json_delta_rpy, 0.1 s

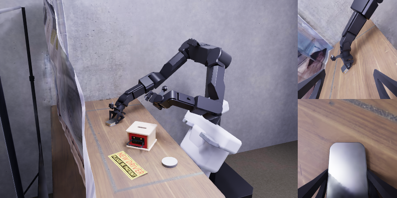R 663 -75 18, 56 32 -77, 49 -87 0, 63. L 459 148 236, 19 -96 -22, -77 -1 -64, 85. Camera 1020 1693 841, -31 -88 -34, -94 34 0

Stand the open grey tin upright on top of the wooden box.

{"right": {"position": {"x": -0.3, "y": 2.3, "z": 15.5}, "rotation": {"roll": 0.1, "pitch": -0.5, "yaw": 0.5}, "grip": 0.50}}
